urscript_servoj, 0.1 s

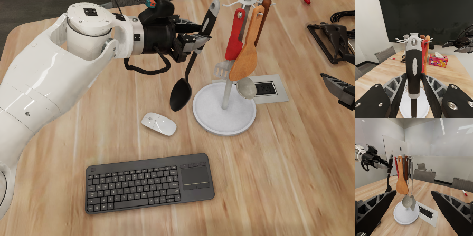R joints -52 18 32 -106 94 -15 29, 461 -369 345, 84 51 -17, 52 -85 0, 82. L joints 6 -68 -12 -61 -67 19 -39, 595 -108 355, 26 -91 -31, -96 -27 -1, 30. Camera 95 16 800, 54 -8 -84, -14 -99 0
servoj([-0.9069, 0.3199, 0.5508, -1.8429, 1.6323, -0.2616, 0.5001]) # right
rq_move(0) # right
servoj([0.1109, -1.1800, -0.2065, -1.0667, -1.1750, 0.3301, -0.6730]) # left
rq_move(163) # left

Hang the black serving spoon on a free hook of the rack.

servoj([0.1011, -1.1922, -0.2056, -1.0573, -1.1772, 0.3476, -0.6738]) # left
rq_move(255) # left
